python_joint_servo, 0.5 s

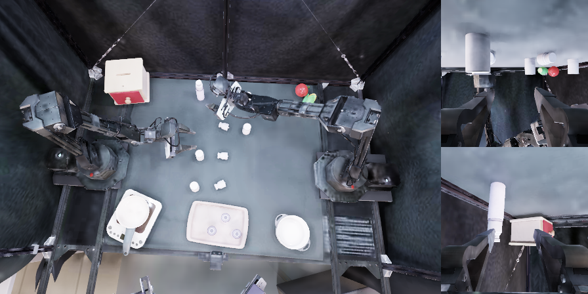R joints -28 20 15 0 -1 -2, 263 49 117, 38 72 -58, -90 43 -4, 50. L joints 25 3 67 21 -48 -7, 104 111 79, 13 -91 -39, 99 13 1, 51. Camera -235 -12 1015, 32 1 -95, 5 -100 0
right.servo_j([-0.487, 0.355, 0.263, -0.004, -0.015, -0.027])
right.gripper.move(0.050)
left.servo_j([0.444, 0.045, 1.162, 0.366, -0.840, -0.120])
left.gripper.move(0.051)

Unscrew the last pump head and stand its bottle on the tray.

right.servo_j([-0.513, 0.402, 0.297, -0.015, -0.220, -0.005])
right.gripper.move(0.051)
left.servo_j([0.648, 0.115, 1.091, 0.431, -0.851, -0.146])
